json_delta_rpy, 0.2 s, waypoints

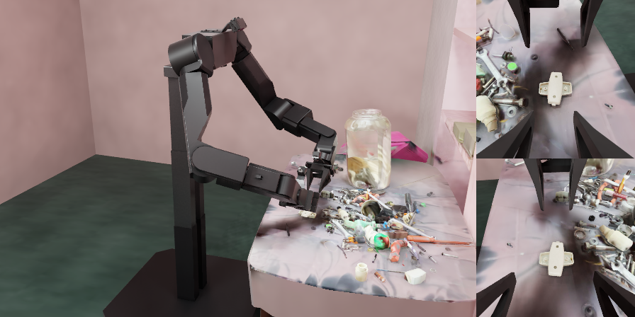R 494 -142 79, 11 84 -53, 99 -13 1, 83. L 513 -25 85, -10 -76 -64, -99 14 -1, 42. Base. Camera 744 -1665 798, -29 89 -34, 95 30 0

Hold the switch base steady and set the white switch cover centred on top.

{"done": true}
